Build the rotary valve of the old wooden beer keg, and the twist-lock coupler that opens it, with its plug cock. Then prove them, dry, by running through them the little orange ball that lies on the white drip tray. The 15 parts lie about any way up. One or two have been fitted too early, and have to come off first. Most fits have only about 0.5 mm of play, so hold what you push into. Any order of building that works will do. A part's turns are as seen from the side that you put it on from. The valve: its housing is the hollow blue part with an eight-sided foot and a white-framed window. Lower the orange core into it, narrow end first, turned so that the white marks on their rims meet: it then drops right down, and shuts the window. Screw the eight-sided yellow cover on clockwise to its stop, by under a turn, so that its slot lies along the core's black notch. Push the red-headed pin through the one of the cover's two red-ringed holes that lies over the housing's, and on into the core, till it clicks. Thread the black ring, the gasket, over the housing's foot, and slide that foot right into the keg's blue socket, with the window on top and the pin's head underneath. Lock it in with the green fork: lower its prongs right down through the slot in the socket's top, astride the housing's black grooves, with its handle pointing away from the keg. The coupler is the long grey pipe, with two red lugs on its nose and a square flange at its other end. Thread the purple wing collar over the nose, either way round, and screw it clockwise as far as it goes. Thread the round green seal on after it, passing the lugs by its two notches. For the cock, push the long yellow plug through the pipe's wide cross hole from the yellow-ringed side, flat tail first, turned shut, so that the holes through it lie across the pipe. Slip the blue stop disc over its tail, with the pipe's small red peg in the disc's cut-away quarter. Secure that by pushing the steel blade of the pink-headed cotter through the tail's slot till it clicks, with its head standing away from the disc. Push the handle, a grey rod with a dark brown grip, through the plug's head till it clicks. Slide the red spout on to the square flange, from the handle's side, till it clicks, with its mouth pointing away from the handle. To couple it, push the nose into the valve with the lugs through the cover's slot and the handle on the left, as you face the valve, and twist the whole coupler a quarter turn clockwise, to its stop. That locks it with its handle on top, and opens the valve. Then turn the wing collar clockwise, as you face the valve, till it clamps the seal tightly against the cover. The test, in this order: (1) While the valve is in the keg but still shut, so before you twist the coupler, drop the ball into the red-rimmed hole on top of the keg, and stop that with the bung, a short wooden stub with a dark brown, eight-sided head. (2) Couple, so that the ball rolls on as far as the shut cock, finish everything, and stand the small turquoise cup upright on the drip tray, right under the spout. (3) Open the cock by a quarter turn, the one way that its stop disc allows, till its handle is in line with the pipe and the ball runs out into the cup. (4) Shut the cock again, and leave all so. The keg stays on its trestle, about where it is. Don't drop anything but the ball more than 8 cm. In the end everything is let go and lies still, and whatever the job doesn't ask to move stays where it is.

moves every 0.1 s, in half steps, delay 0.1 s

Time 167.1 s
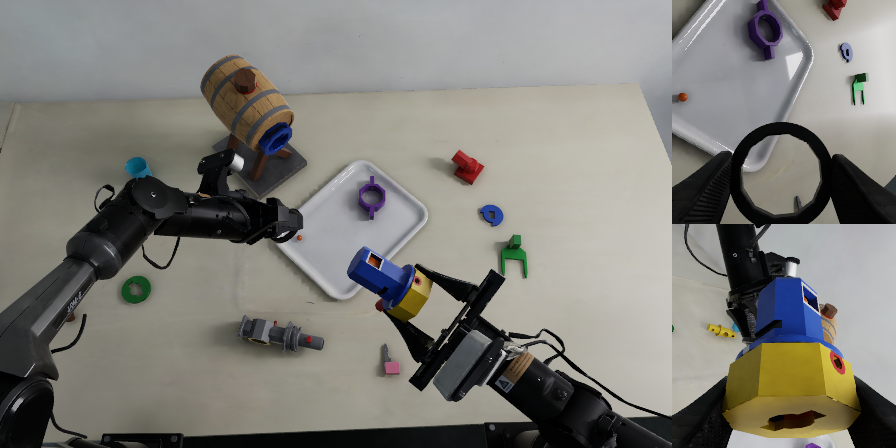C564 R522644299425506566556453568062 L484665334567569527574437479059

L546422454487506469490
L544420451487508469490
L543418449487508469490
L539418448485508470490
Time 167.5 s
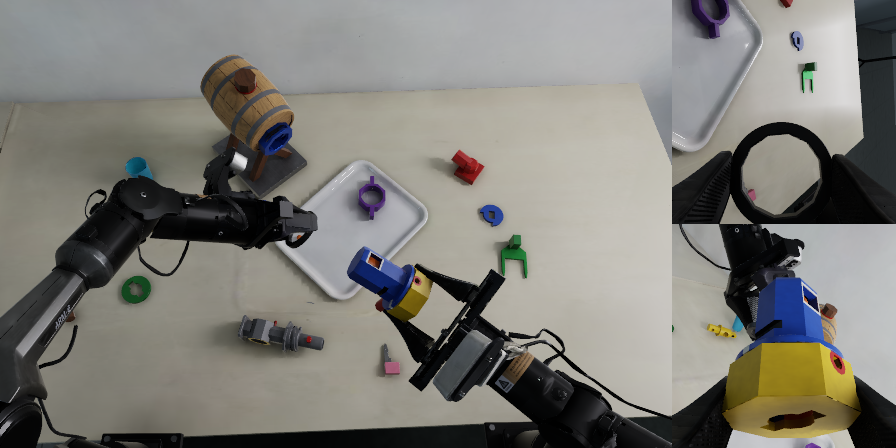C564 R522644299425506566556453568062 L491654328578560521563424484059

L536416447485510470490
L533414444485512470490
L530416443487514469490
L531426445488512472490
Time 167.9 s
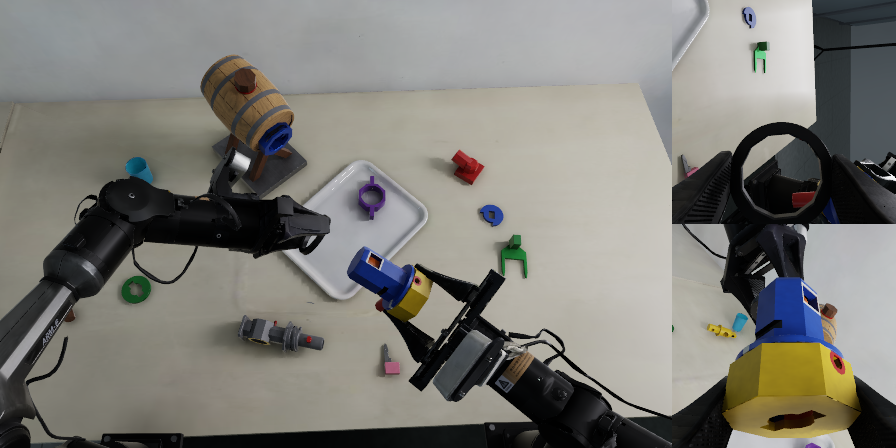C564 R522644299425506566556453568062 L496643320587548514550414489059

L529438451492512477490
L525450457492510482490
L519460463494510485490
L520476470496508491490
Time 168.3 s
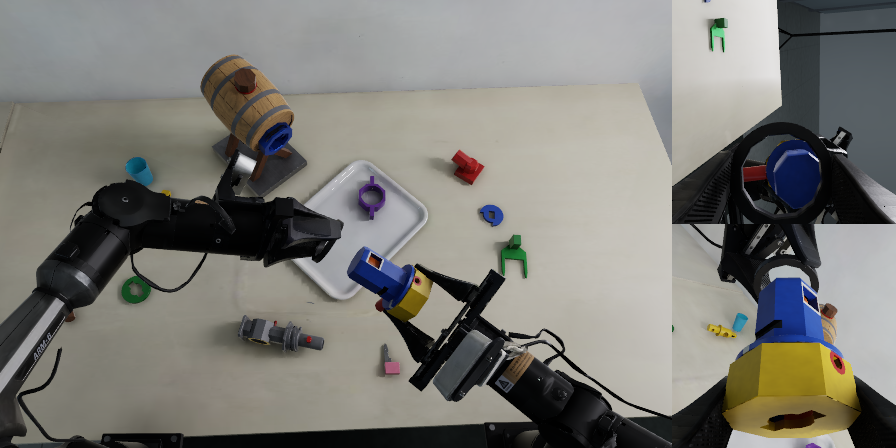C564 R522644299425506566556453568062 L500635314592538508539408491059

L519488474498506494490
L519494479
L517498484
L517498488
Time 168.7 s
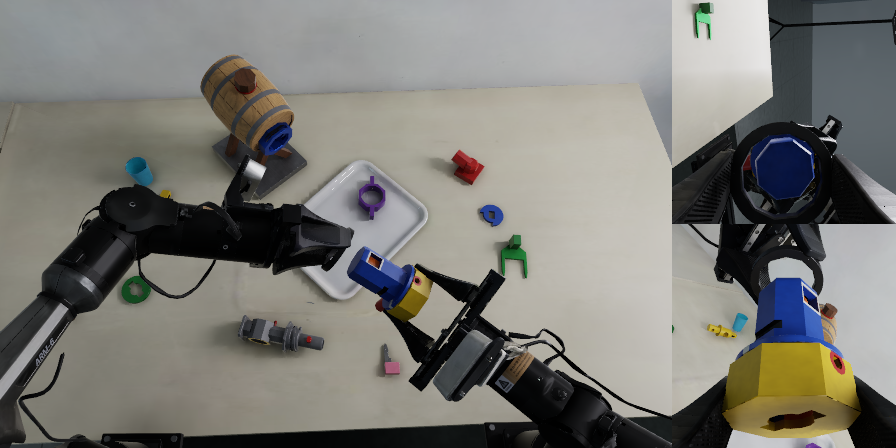C564 R522644299425506566556453568062 L503634311593536505537407492059

L517498488
L515498489
L509496492
L504496494
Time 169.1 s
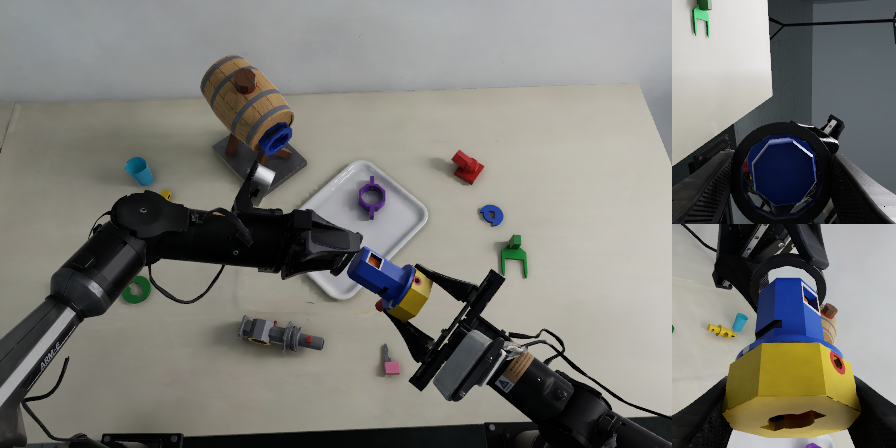C564 R522644299425506566556453568062 L506635310593536505537407492059

L502494495
L501494493
L501494493
L501494493
L500494496
L501496497
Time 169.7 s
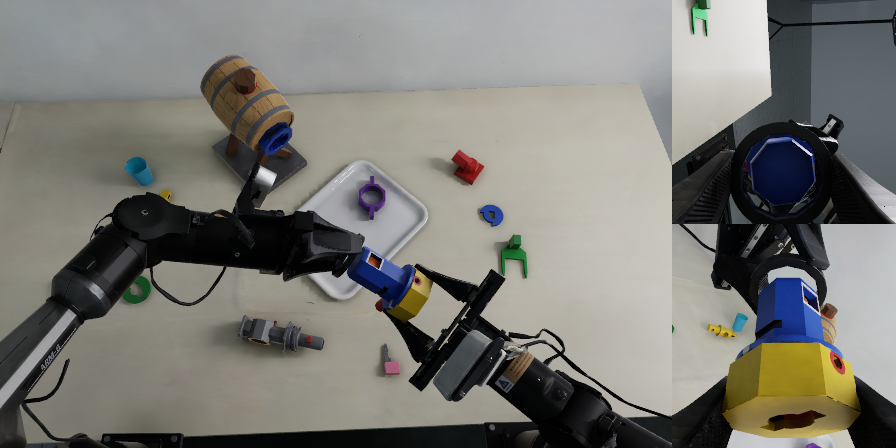C564 R522644299425506566556453568062 L506635310593536505536407492059

hold
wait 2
L505500496502496499490
L508504494504490500490
L506504498504490500490
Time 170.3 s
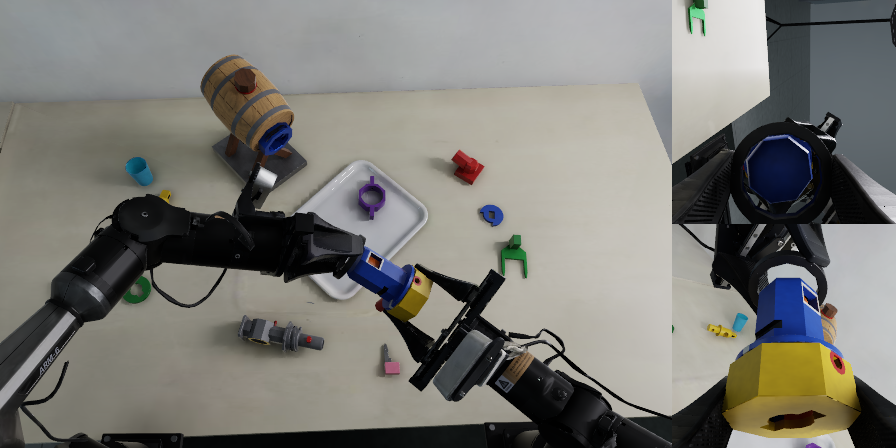C564 R522644299425506566556453568062 L507634308593535506536407491059

L502504504503494501490
L501502506
L500502504
L500502504
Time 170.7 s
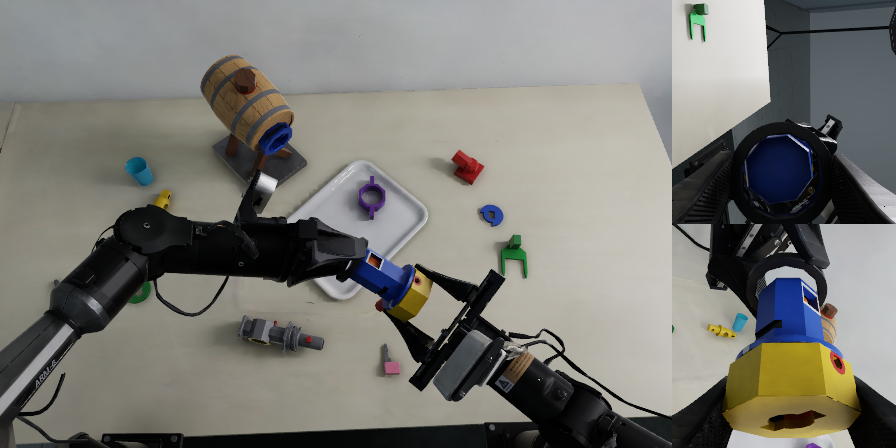C564 R522644299425506566556453568062 L507634308593535509536407491059

L500502504
L500502504
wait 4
L503502501
L504504500
L506504498
L509506496
L511506495
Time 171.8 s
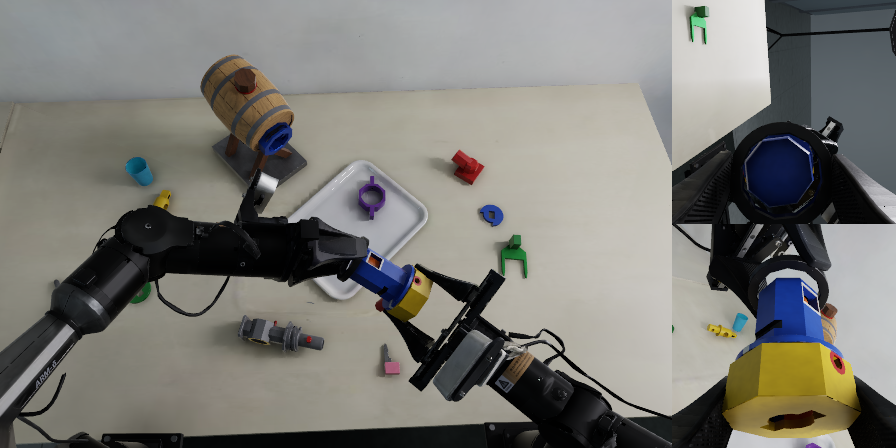C564 R522644299425506566556453568062 L508635308593535510536407491059

L511508495
L507508497
L505506496
L505504496
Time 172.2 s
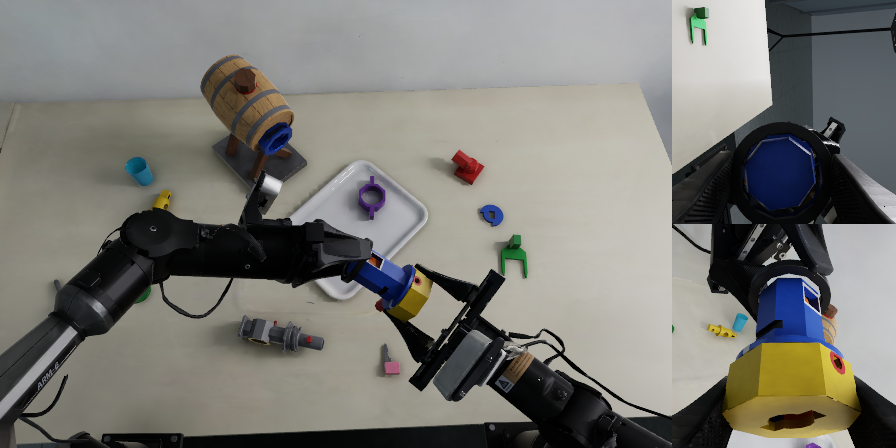C564 R522644299425506566556453568062 L509635308593536510537408490059

L503504497
L503504497
L503504497
L503504497
hold
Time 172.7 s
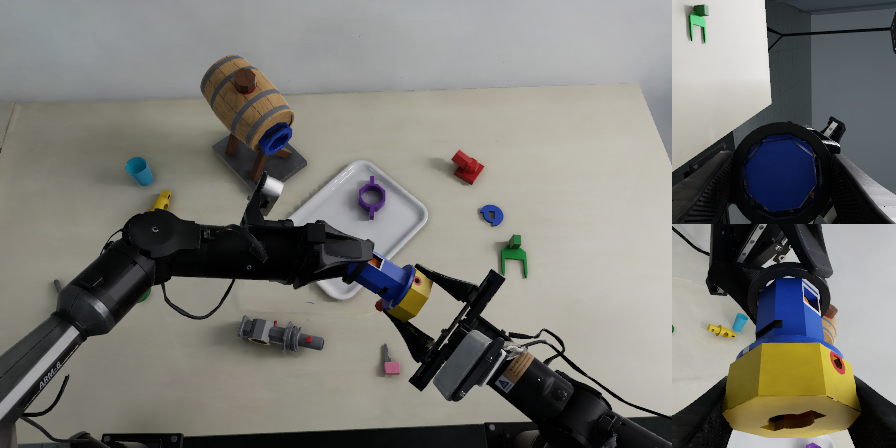C564 R522644299425506566556453568062 L509635308593535510536407491059

hold
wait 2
L507504497
L517508493
L521510489
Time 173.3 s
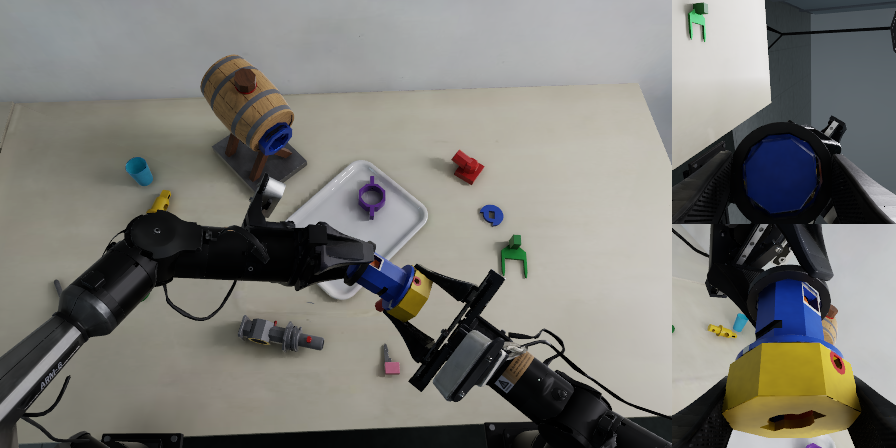C564 R522644299425506566556453568062 L510636307593535509536407491059

L524510490
L524510490
L524510490
L517508493
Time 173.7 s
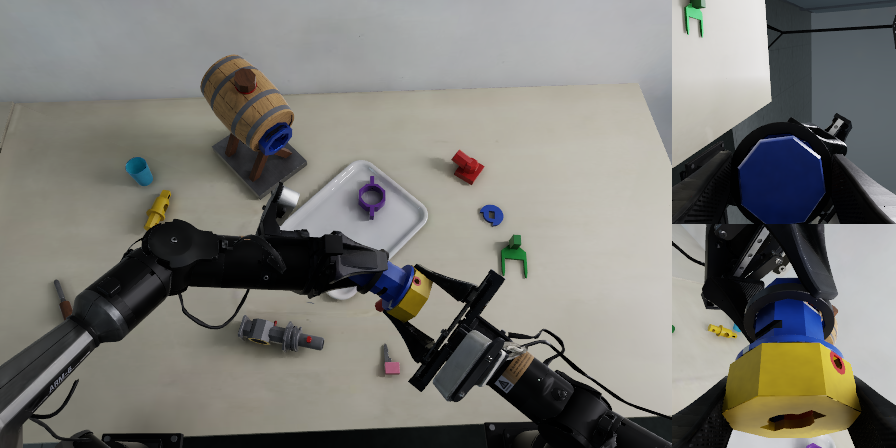C564 R522644299425506566556453568062 L513637305593536509536407491059

L515506494
L513506494
L515506494
L511506495
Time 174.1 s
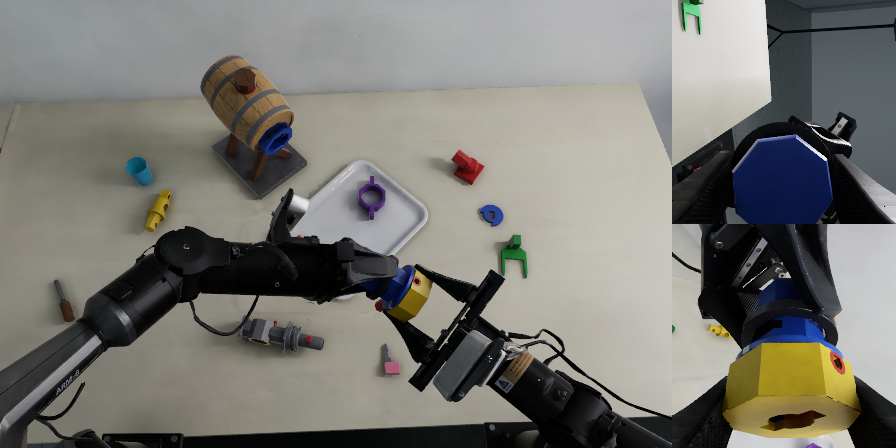C564 R522644299425506566556453568062 L517639304593536509536407491059

L509504496
L507504497
L509504496
L509504496
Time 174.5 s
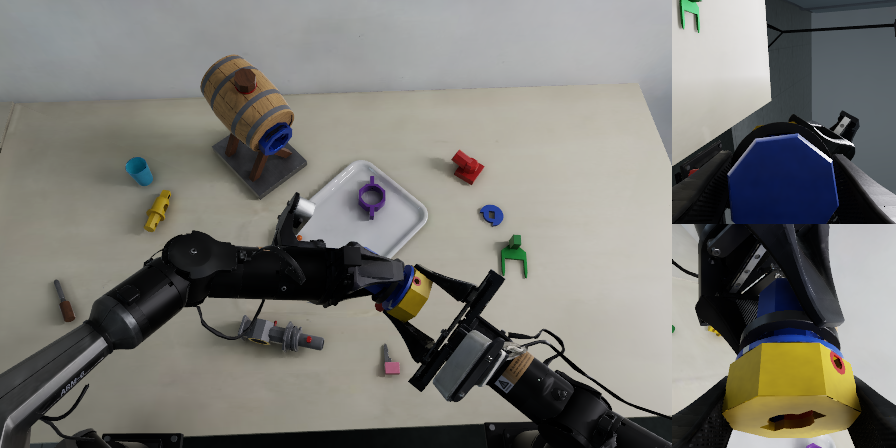C564 R522644299425506566556453569062 L518639303593536510536407491059

L507504497
L504502498
hold
hold
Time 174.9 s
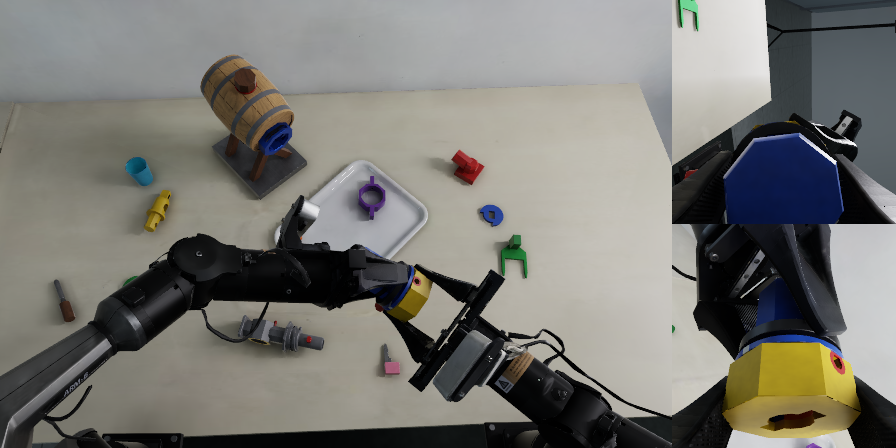C564 R522644299425506566556453568062 L519640303593536510536407491059

hold
L500500500502500499515
L500500500500500500515
L500500500500500500510
hold
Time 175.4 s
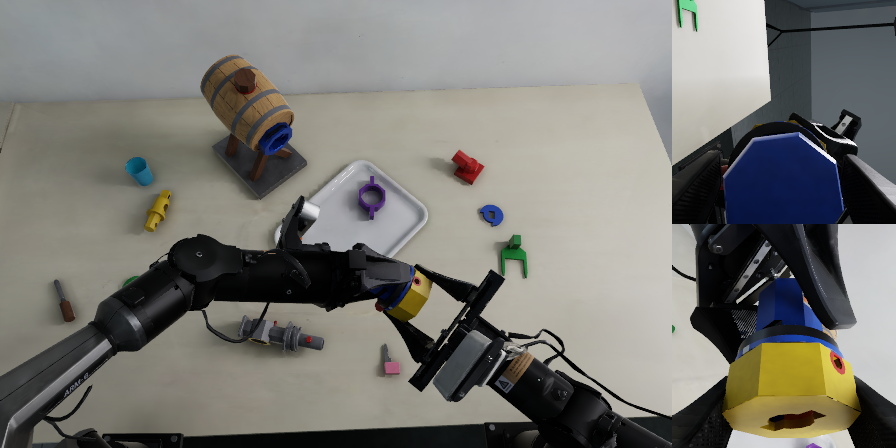C564 R522644299425506566556453568062 L519640302593535510536407491072

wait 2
L487496501
L474490500
L449482498
L428470494500502500500
L444474491
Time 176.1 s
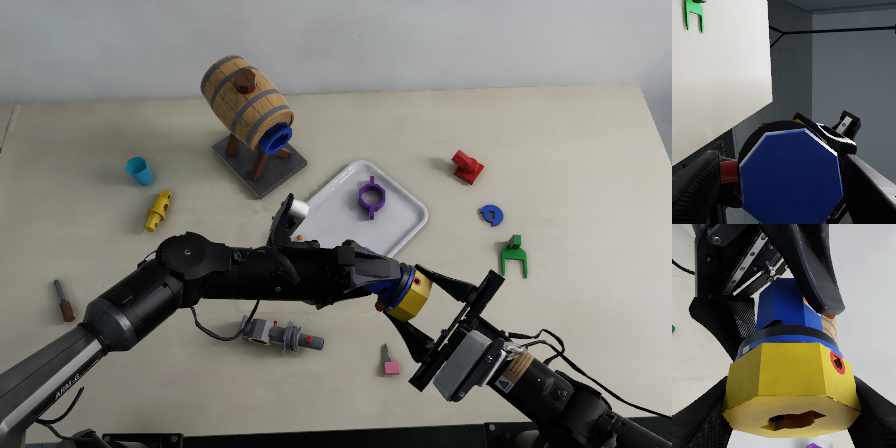C564 R522644299425506566556453569062 L515639303593536510537407492072

L452462499507494497500
L451448512516486491500
L460452513513486490500
R506506519497510503490 L473446529519484488500
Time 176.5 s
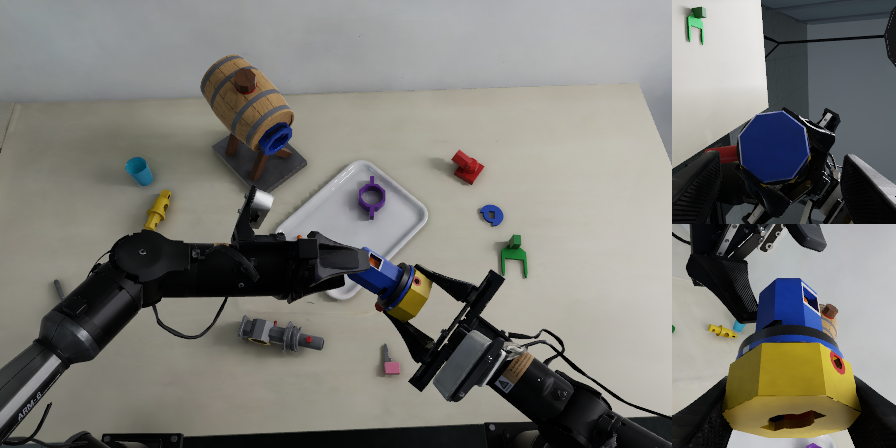C564 R522644299425506566556453569062 L507634304593534514535407490072

R514512538495518509490 L484438539521484484500
R515532555491526504490 L508438553521488484500
R514548564485530500490 L531440561518492486500
R513554560487528495490 L542452556513498490500
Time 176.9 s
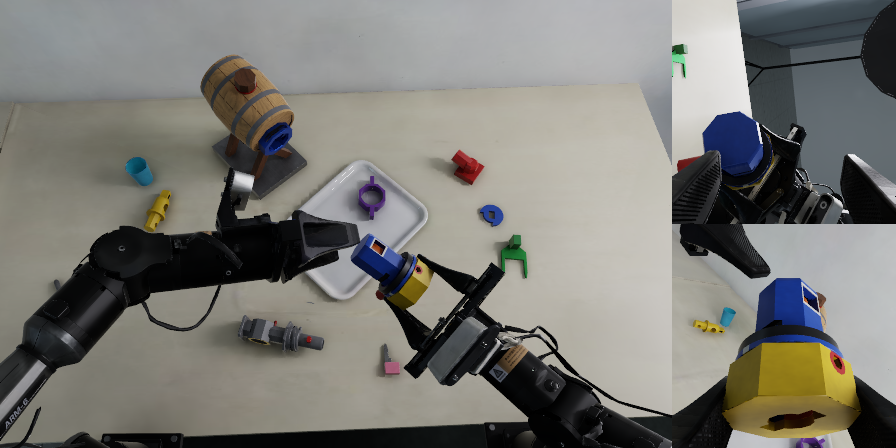C564 R523647305431508572563457565062 L505625311594525525529406484072

R498558555487522490490 L528472536508500494500
R482556554487518486490 L513484516506500498500
R472556556488516483490 L505488507
R480536539493510488490 L502490504
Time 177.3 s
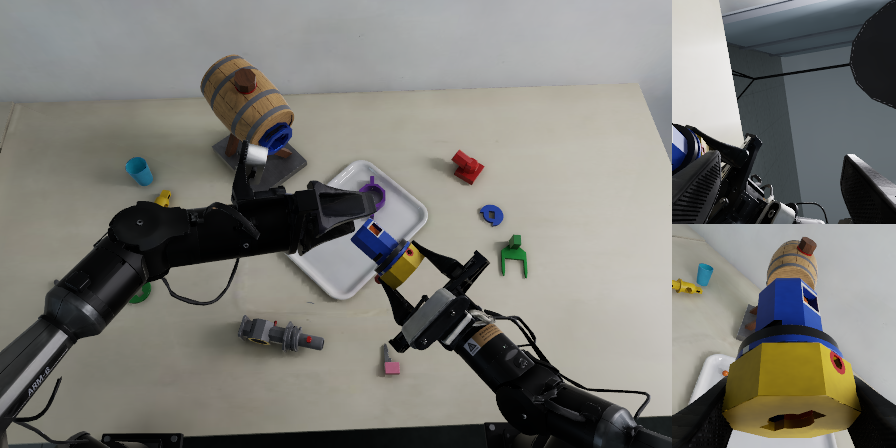C564 R522659315442521579567457561062 L509622316594522526527406481072

R474528540497508488490 L502490504
R464530548499506487490 L502492504
R456538558500508485490 L502492504
R468526542502506490490 L501494502
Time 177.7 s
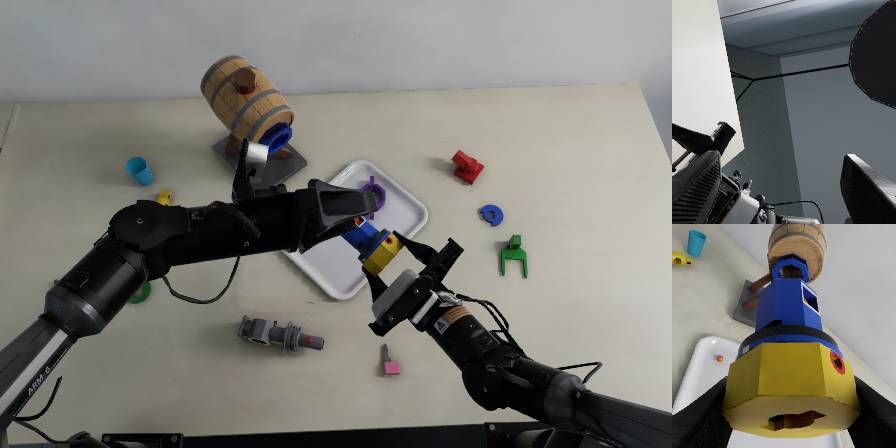C564 R518664320447528580566455560062 L509621317594521526527406480072

R467524545505506491490
R461524552507506491490
R453528562508506488490
R467518545506504493490
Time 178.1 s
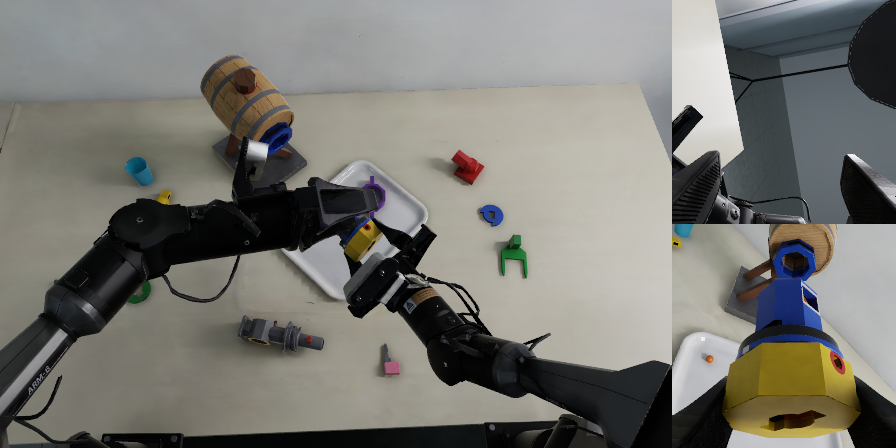C564 R511671330452532582564449557062 L510621317594521527526406480072

R468518547508504494490
R467520556510506493490
R462524569514508492490
R475514552513506494490
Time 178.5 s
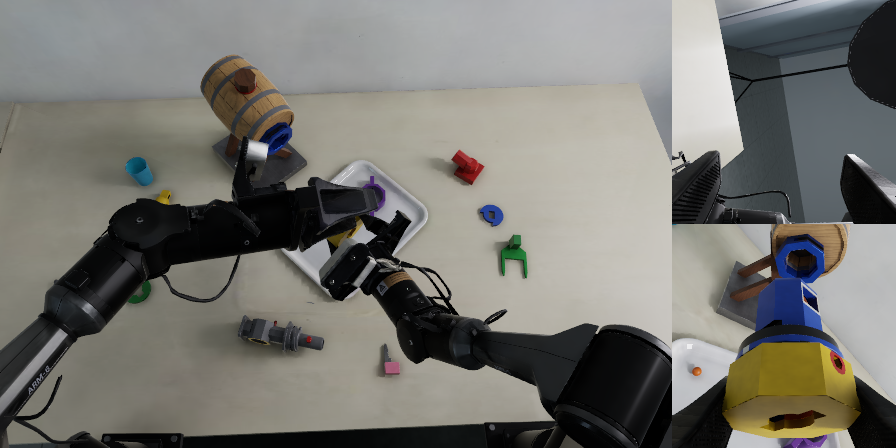C564 R505675337454532583562445555062 L510621317594521527526406480072

R478514555515508495490
R477518562517508495490
R471522574519510494490
R482514554515508495490
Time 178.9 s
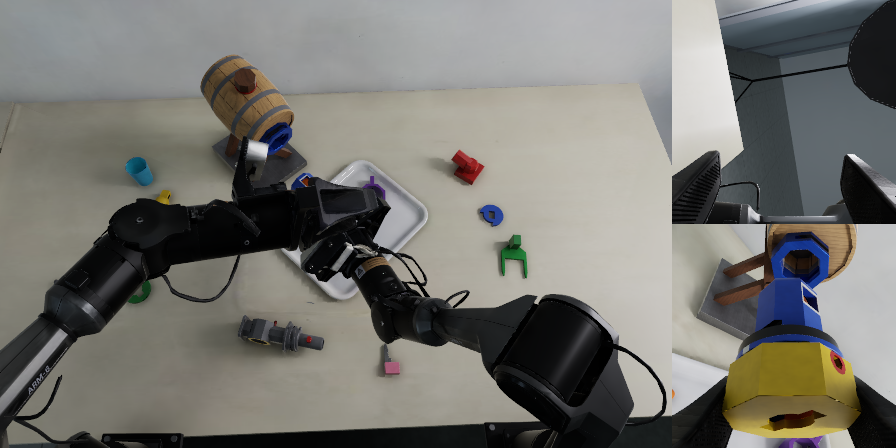C564 R499681348458527587561437548062 L510621317594521527526406480072

R485510550514508496490
R486506548514508498490
R485504550514508498490
R490502543513506499490
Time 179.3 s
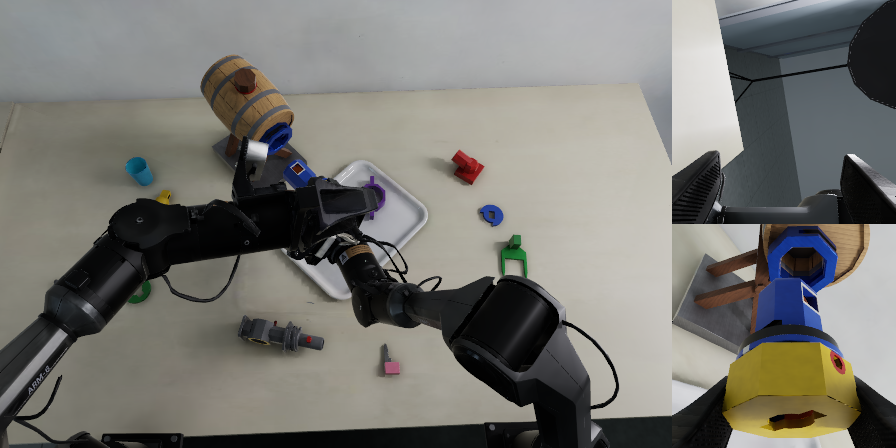C564 R495684356462522590560432542062 L510621317594521527526406480072

R496498530511504500490
R495492524507504501490
R491488519
R488486518
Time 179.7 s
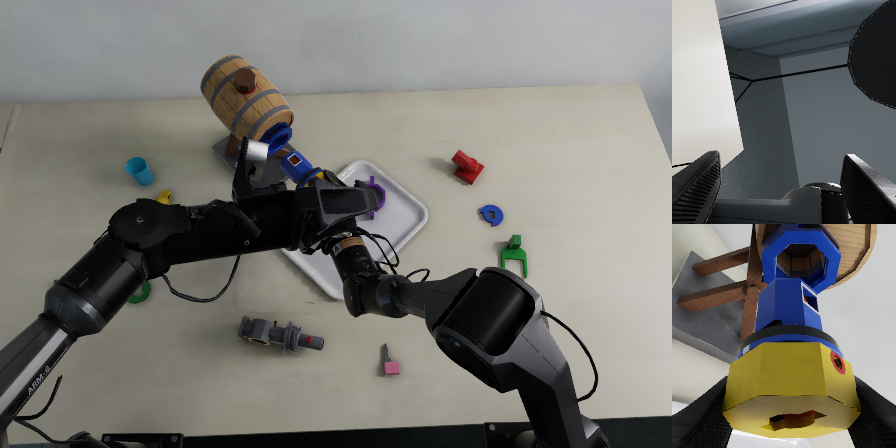C564 R493685361464519591560430538062 L510621317594521527526406480072

R489490516
R491496515
R491498515
R493498514
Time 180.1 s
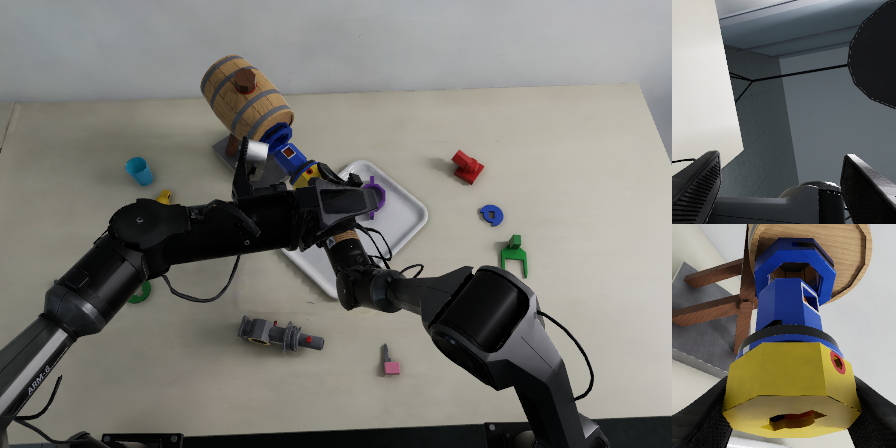C564 R491684364464517592561429537062 L510621317594521527526406480072

R498500510
R502500504
hold
hold
